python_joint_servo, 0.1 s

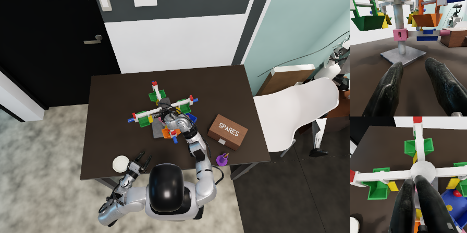R joints -83 -10 14 28 83 73 -54, 414 31 257, 71 28 -65, 37 -93 1, 0. L joints 22 53 -24 -8 -32 -36 -8, 232 124 102, 83 -56 -1, -56 -83 0, 30. Camera -102 -7 1198, 45 -2 -89, -4 -100 1
right.servo_j([-1.443, -0.177, 0.242, 0.481, 1.449, 1.275, -0.949])
right.gripper.move(0.000)
left.servo_j([0.378, 0.927, -0.427, -0.133, -0.557, -0.620, -0.145])
left.gripper.move(0.030)

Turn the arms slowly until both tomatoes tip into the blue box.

right.servo_j([-1.381, -0.135, 0.298, 0.427, 1.409, 1.220, -0.899])
